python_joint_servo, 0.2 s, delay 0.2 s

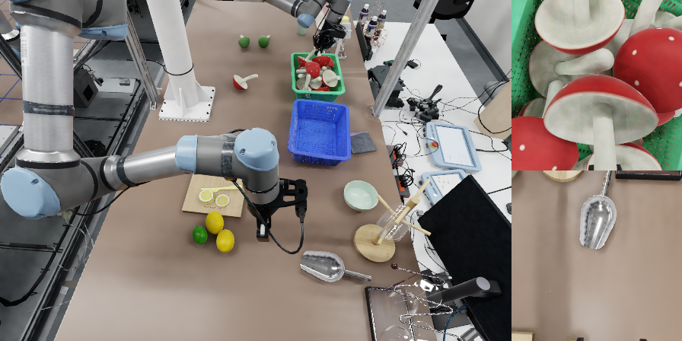R joints 101 -96 110 -107 131 -8, 434 -835 332, 10 -6 -99, -1 -100 5, 52. L joints -60 -143 -61 -83 -140 40, 680 267 162, -24 -8 -97, -92 -29 26, 19. Camera 420 -1130 1011, -3 57 -82, 100 6 1
right.servo_j([1.758, -1.667, 1.928, -1.860, 2.295, -0.146])
right.gripper.move(0.052)
left.servo_j([-1.041, -2.490, -1.058, -1.444, -2.450, 0.702])
left.gripper.move(0.019)

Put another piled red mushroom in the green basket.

left.servo_j([-1.031, -2.491, -1.037, -1.474, -2.448, 0.689])
left.gripper.move(0.052)
